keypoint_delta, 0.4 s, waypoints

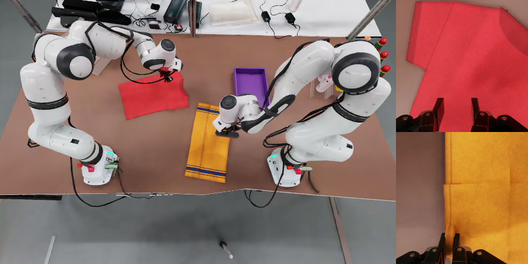R 204 1046 414, 18 98 -1, -97 17 17, 12. L -213 1020 771, -22 96 19, 63 28 -72, 34. Camera 1088, 1 93 36, 100 -1 0

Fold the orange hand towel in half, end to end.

R447448510529487491553490486 L461503521512499497532507503
